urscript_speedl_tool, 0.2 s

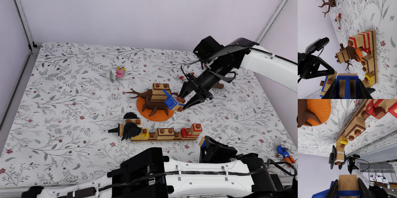R 192 525 424, -58 72 -37, 57 4 -82, 31. L 264 550 298, -12 43 89, -20 87 -45, 31. Camera 699, 12 77 63, 99 -15 0

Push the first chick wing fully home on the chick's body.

speedl(in_tool([0.000, 0.000, 0.000, 0.00, 0.00, 0.00]), a=5) # right
rq_move(206) # right
speedl(in_tool([-0.081, -0.053, 0.065, 0.11, -0.15, 0.51]), a=5) # left
rq_move(205) # left
